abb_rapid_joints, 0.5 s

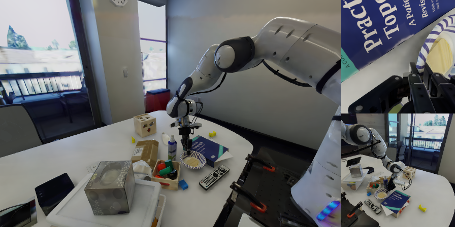R joints -9 61 -6 -86 16 117 -85, 530 -100 50, -43 25 -87, -75 43 50, 13. Camera 160 495 590, 61 -70 -37, -76 -66 0
MoveAbsJ [-9.3,61.5,-5.7,-86.1,15.5,117.4,-85.4], vmax, fine, tool0;
g_MoveTo 12.7;

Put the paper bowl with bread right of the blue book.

MoveAbsJ [-9.5,57.5,-6.2,-89.3,15.2,116.4,-85.6], vmax, fine, tool0;
g_MoveTo 12.5;
